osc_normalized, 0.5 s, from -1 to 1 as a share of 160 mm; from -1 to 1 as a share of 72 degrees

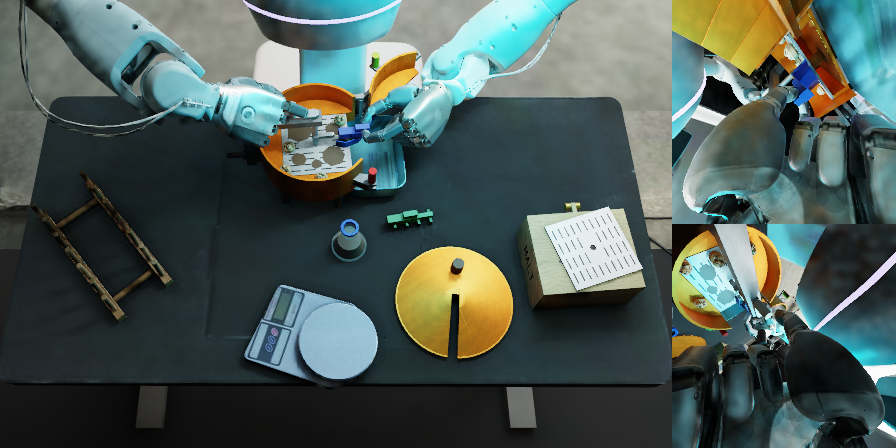R 305 -61 239, -51 34 -79, -66 -75 10, 29, tips -48 -77 199, -44 -116 199, -24 -78 97, -3 -79 92, 16 -86 82. L 279 71 126, 8 -95 -30, 100 8 -1, 9, tips -40 88 190, -40 106 190, -24 80 99, -4 81 93, 15 86 83. Camera 988 7 1223, -43 1 -91, 2 100 0

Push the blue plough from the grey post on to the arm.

[-0.011, -0.005, -0.010, -0.012, -0.036, 0.028, 0.32, 0.000, 0.000, 0.000, 0.000, 0.000, 0.000, 0.000, 0.000, 0.000, 0.000, 0.000, 0.000, 0.000, 0.000, 0.000, 0.001, 0.002, -0.001, 0.002, 0.001, 0.000, 1.00, 0.000, 0.000, 0.000, 0.000, 0.000, 0.000, 0.000, 0.000, 0.000, 0.000, 0.000, 0.000, 0.000, 0.000, 0.000]
